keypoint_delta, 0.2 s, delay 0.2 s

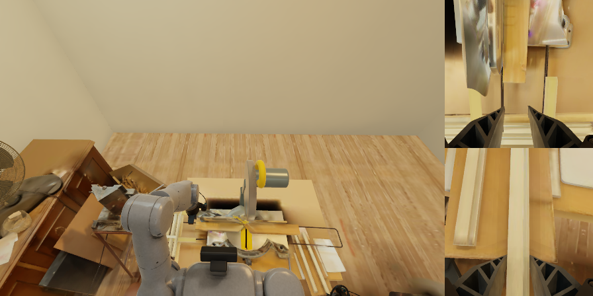R 503 1205 93, -7 90 43, 99 0 15, 18. L -170 1006 407, 0 100 1, -2 1 -100, 20. Camera 1239, -1 75 66, 100 2 0

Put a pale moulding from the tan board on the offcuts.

R504499475516501503481501498 L500500500500500496500500505
